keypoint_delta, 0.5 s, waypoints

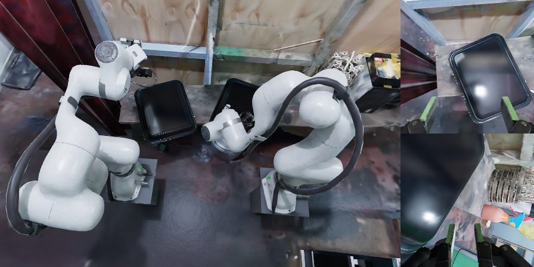R 293 1102 563, 74 51 44, 39 -86 34, 28. L -266 845 659, 1 89 46, 100 3 -9, 86. Camera 1220, 2 91 41, 100 -2 0

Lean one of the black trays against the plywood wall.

R445612379433452606407451597
